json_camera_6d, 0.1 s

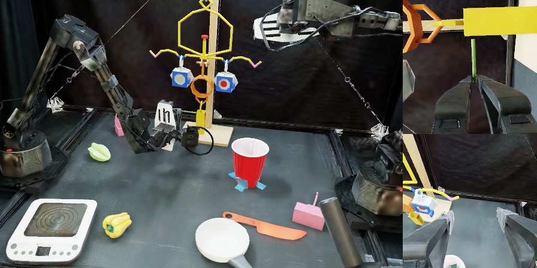R 193 -232 937, 0 -3 100, 100 -5 -1, 53. L -69 -67 1169, 41 -44 80, -3 87 49, 3. Camera 618, 4 -88 -47
{"right": {"position": [0.193, -0.232, 0.937], "rotation": [-0.051, -0.998, -0.027, 0.999, -0.051, -0.006], "gripper": 0.053}, "left": {"position": [-0.069, -0.067, 1.169], "rotation": [0.914, 0.223, -0.340, -0.030, 0.870, 0.491], "gripper": 0.003}}

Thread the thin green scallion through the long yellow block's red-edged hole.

{"right": {"position": [0.193, -0.232, 0.937], "rotation": [-0.050, -0.998, -0.026, 0.999, -0.050, -0.006], "gripper": 0.053}, "left": {"position": [-0.063, -0.065, 1.168], "rotation": [0.913, 0.224, -0.340, -0.030, 0.870, 0.492], "gripper": 0.002}}
